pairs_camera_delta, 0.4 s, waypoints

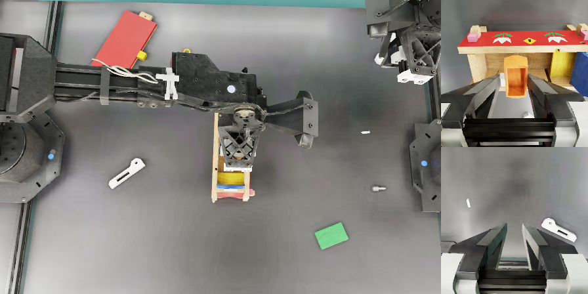R 304 -166 719, -20 24 95, 3 -97 25, 17. L 28 -16 719, -2 25 97, -3 97 -25, 29. Camera 812, -1 -25 -97

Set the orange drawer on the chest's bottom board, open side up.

R: position x=+0 y=+0 z=+0 grip=+1 | L: position x=-6 y=+1 z=+7 rotation rx=+0.0 ry=-4.6 rz=+1.1 grip=-29
